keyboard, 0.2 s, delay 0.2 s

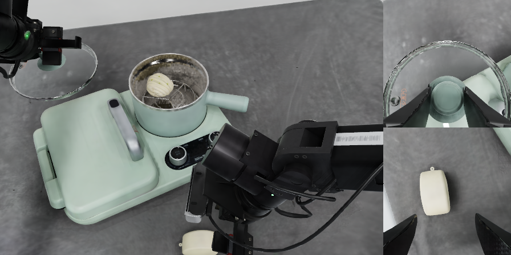R 46 545 216, -32 95 4, 13 0 99, 60. L -250 396 464, 3 78 63, 100 0 -5, 30. Camera 620, 0 79 61, 100 0 0

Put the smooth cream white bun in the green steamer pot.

R> r1 L> x30
